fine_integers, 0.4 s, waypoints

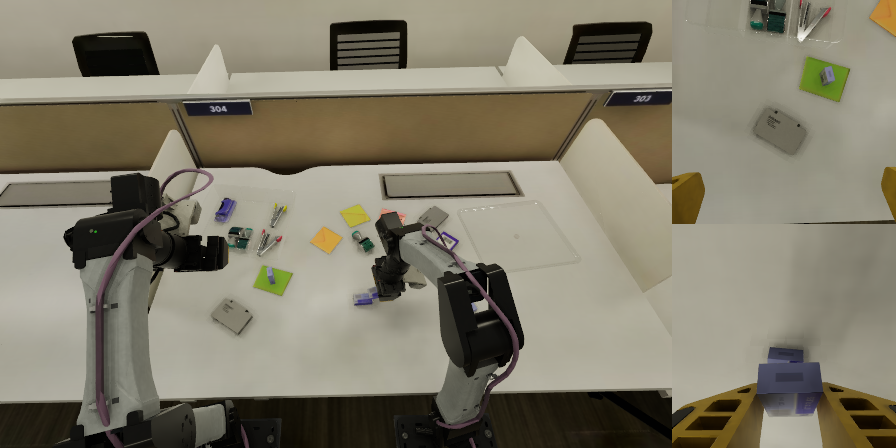R 323 -122 68, 3 18 -98, -99 -15 -5, 27. L 277 271 314, 45 -2 -89, 0 -100 3, 91. Camera -82 -7 858, 62 0 -78, -2 -100 -2
32318,-12153,6754,-22646,19445,1427,2746,27716,27126,31387,30289,125,7272,9055

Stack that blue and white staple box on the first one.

32572,-8981,7188,-20248,18811,4776,0,27721,27120,31381,30287,123,7271,9107
